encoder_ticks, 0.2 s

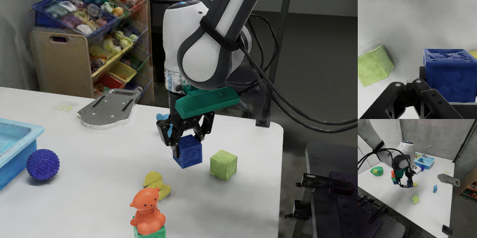R joints -25 27 5 -131 -7 155 37, 489 -165 131, -4 2 -100, 76 65 -2, 55. Camera 333 551 644, 21 -84 -50, -97 -24 0
1761,2354,2110,561,1967,3807,2464,55

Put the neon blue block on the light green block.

1690,2328,2128,519,1953,3844,2323,15
